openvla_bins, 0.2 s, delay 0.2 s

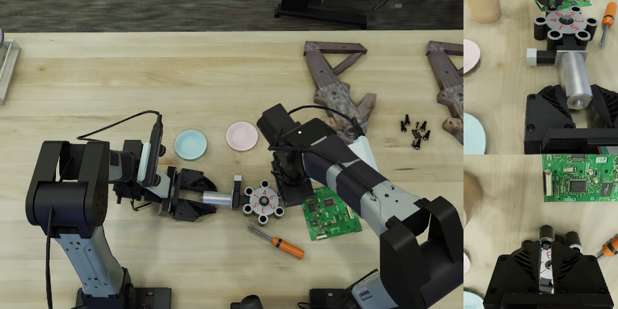R 115 84 880, 1 38 93, 19 91 -37, 12. L -45 104 906, 95 19 24, -9 92 -38, 29. Camera 893, -1 -38 -93

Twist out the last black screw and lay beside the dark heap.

128 127 128 127 101 60 0 128 128 128 128 128 128 0
